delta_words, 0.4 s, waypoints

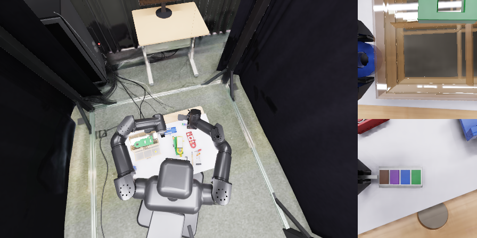R 137 1256 462, 0 100 0, 10 0 99, 4. L -128 1234 379, -1 100 0, -25 0 97, 52. Camera 1294, 2 92 38, 100 -2 0

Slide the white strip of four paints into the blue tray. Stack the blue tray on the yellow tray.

R right 1 down 2 near 1 tipaway 0 close 4 L right 32 up 91 near 62 ccw 18 close 41
